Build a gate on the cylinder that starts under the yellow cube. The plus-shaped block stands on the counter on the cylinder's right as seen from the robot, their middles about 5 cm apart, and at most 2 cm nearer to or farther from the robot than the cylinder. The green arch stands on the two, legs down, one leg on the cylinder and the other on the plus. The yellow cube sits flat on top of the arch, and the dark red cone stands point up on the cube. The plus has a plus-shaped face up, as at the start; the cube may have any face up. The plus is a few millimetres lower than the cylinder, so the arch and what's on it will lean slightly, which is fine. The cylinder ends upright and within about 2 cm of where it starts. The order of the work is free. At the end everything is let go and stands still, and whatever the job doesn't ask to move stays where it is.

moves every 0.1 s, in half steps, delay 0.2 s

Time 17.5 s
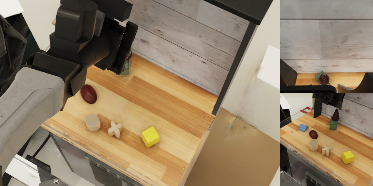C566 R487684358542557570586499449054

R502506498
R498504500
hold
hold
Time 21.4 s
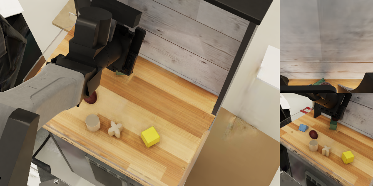C566 R490700366541557571587499450054

R500500500498500500481
R500498502500500500491
R500498502500500500491
R500498502500500500491
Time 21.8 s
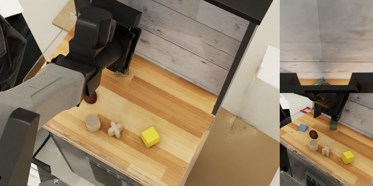C566 R490700366541557571587499450030

R503474508504500498490
R506450517508500497490
R493444495506498497490
R481442474506496499490
R483436440508494497490
R486440412511492495490
R503466390509496495490
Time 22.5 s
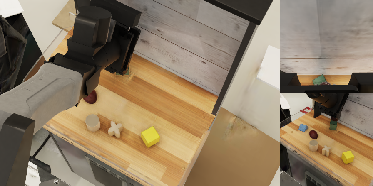C566 R489698362540559569587499450029

R516492381506500497490
R510536417504500498490
R501566456502496498490
R492566485500494500490
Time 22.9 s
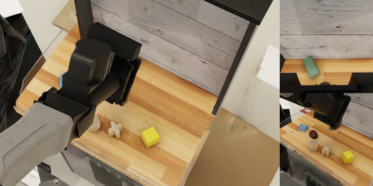C566 R491696344543558569585499448029

R489564491496494502490
R493536495
R496514500
hold
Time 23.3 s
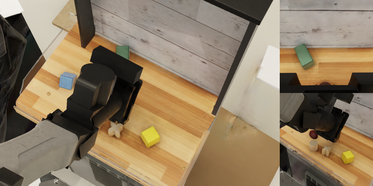C566 R490708340542559569586499449029

hold
hold
hold
hold
